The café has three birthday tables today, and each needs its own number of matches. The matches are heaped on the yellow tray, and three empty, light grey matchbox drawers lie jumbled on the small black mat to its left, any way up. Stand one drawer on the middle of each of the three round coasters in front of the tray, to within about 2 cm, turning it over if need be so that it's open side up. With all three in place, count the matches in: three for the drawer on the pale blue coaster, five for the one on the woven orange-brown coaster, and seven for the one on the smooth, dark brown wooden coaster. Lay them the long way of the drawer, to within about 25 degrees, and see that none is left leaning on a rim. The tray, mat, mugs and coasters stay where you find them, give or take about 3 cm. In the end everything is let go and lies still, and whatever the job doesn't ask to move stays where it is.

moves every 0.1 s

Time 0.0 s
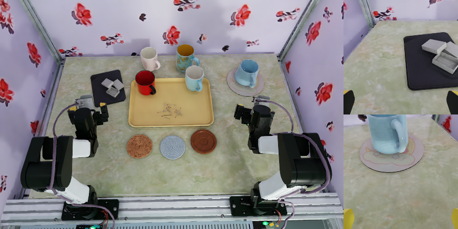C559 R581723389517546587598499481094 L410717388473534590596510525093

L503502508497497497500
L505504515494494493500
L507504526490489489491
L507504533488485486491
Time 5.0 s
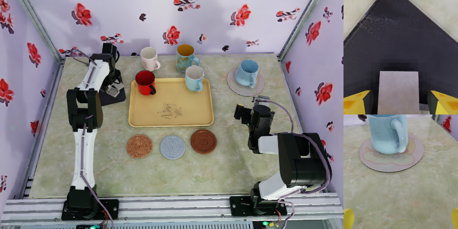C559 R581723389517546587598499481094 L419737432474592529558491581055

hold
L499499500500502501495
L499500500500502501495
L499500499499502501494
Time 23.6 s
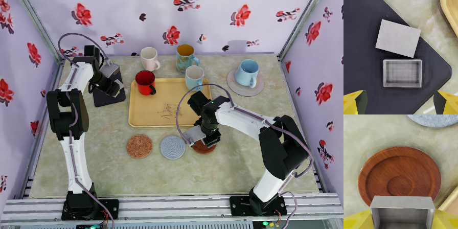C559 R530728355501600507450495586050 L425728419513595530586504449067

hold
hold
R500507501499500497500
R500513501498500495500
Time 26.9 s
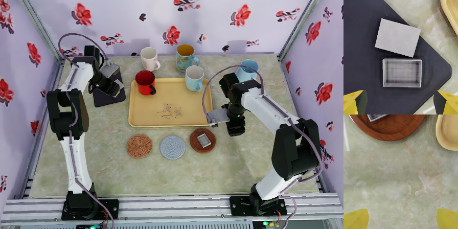C559 R555717364507600505483497599065 L425729419513595529586504449067

R519494487498507505500
R518494488498507505500
R513495487497505505500
R510497486497503504500
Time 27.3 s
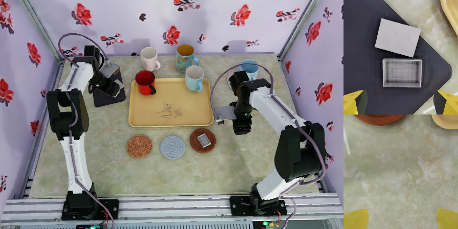C559 R560715364506600505491495599065 L425729419513595529586504449067

R508497487497503504500
R508496488498503504500
R509495488498503504500
R508495488498502504500
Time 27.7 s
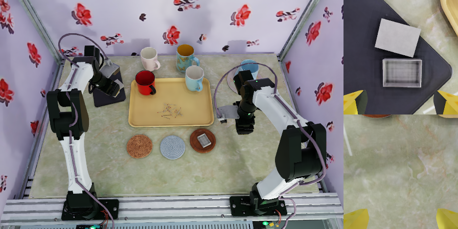C559 R563715364506600504496496600065 L425729419513595529586504449067

R504495488498501504500
R501496488498500504500
R499496488498499504500
R499496489499499504500
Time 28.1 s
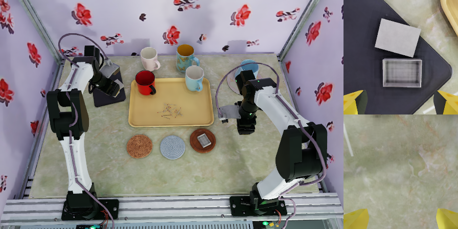C559 R564715364505600504497496600065 L425729419513595529586504449067

R500496489499499504500
R500498490499499503500
R500501491498499502500
R499503494497499501500
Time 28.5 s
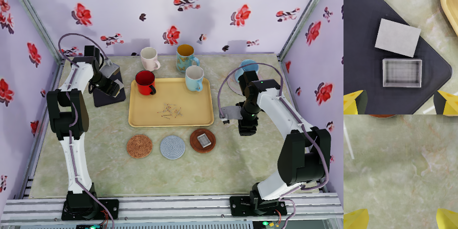C559 R564713362502600504497496600065 L425729419513595529586504449067

R500503497
hold
hold
hold
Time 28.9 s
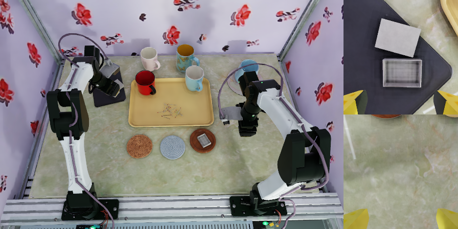C559 R564713361502600503496497600065 L425729419513595529586504449067

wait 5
L502503501
L505507503
L505513504498500500500
L505518505
L505517506497500500500
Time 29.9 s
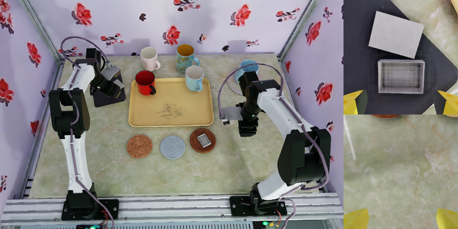C559 R564713361502600503496497600065 L425735418514596525586501450067

L506510509
L505505511501501500500
L505503511
L504499511
